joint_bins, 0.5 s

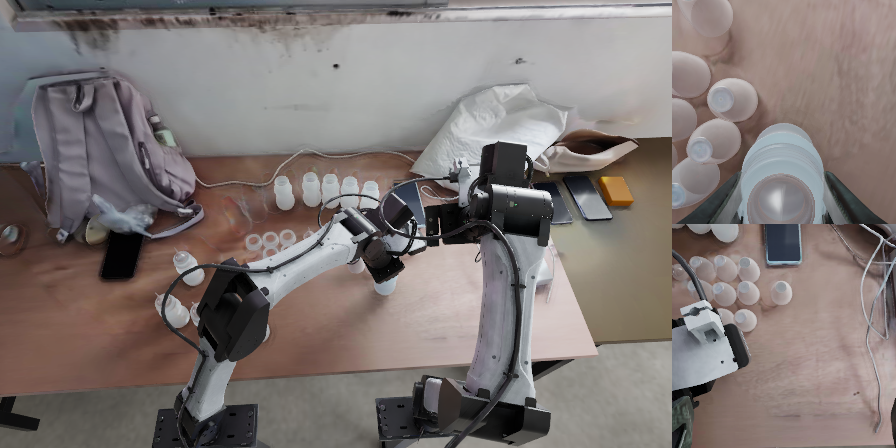R joints -13 76 99 -85 -5 -12, 267 -276 325, 48 -2 -88, 0 -100 2, 98. L joints -52 120 105 -52 6 15, 293 -172 129, 15 -36 -92, -93 -37 -1, 38. Camera -116 -43 933, 55 -2 -83, -5 -100 -1

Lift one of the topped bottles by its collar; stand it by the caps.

128 128 128 128 128 128 255 128 128 118 139 128 128 85
